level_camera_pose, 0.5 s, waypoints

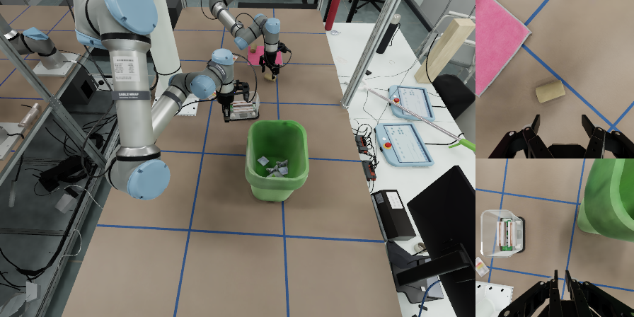R -57 816 786, 0 100 0, 9 0 -100, 20. L 181 956 1282, 1 100 -3, 62 -3 -78, 87. Camera 1021, -1 82 57, 100 1 0
R486704446500600500509500400020 L545739570501600497562497422087

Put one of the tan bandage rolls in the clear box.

L550740583500600500570500429087
